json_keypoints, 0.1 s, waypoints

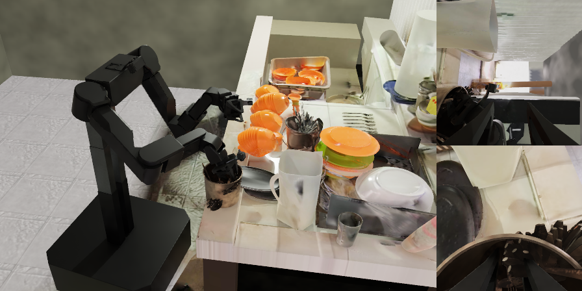R 559 -118 106, 57 -4 -82, -7 -100 1, 26. L 520 66 290, 72 -69 0, 0 0 100, 39. Camera 965 -1397 1189, -29 77 -56, 94 35 0
{"right": {"points": [491.2, -112.2, 205.0, 560.7, -94.4, 106.0, 557.6, -140.6, 106.4]}, "left": {"points": [433.4, 149.5, 289.9, 519.8, 66.2, 319.4, 519.7, 66.2, 260.3]}}

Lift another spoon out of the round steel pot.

{"right": {"points": [494.2, -111.8, 204.7, 563.3, -106.9, 106.2, 561.8, -126.8, 106.2]}, "left": {"points": [434.3, 149.3, 290.1, 520.7, 66.0, 319.9, 520.6, 65.9, 260.1]}}
